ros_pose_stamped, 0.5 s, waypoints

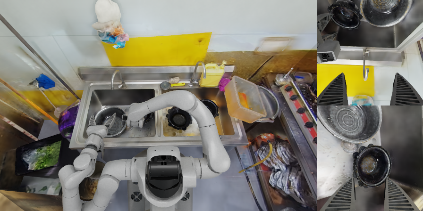R 429 152 242, 52 2 -86, 85 -8 51, 73. L 326 337 464, 93 0 -37, -1 100 -4, 119. Camera -133 26 1339, 51 -1 -86, -1 -100 1
right_pose: {position: {x: 0.4291, y: 0.1523, z: 0.2422}, orientation: {x: 0.705, y: 0.656, z: 0.204, w: 0.174}}
right_gripper: {position: 0.0732}
left_pose: {position: {x: 0.3255, y: 0.3374, z: 0.4639}, orientation: {x: -0.016, y: 0.826, z: -0.013, w: 0.563}}
left_gripper: {position: 0.1188}

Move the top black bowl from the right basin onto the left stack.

right_pose: {position: {x: 0.4256, y: 0.1516, z: 0.2410}, orientation: {x: 0.705, y: 0.660, z: 0.197, w: 0.169}}
right_gripper: {position: 0.0751}
